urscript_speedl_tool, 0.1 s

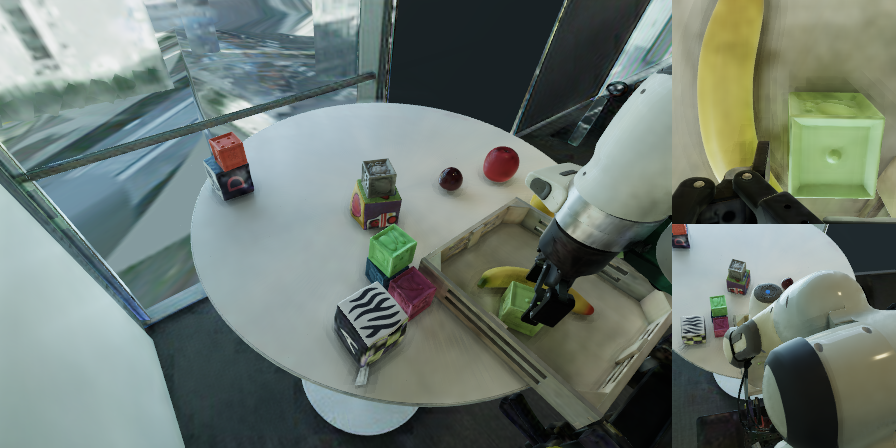R 298 443 261, 0 100 1, -45 1 -89, 76. Camera 505, -1 72 69, 100 1 0

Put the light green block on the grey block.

speedl(in_tool([-0.002, -0.003, 0.025, 0.00, 0.00, 0.00]), a=5)
rq_move(32)
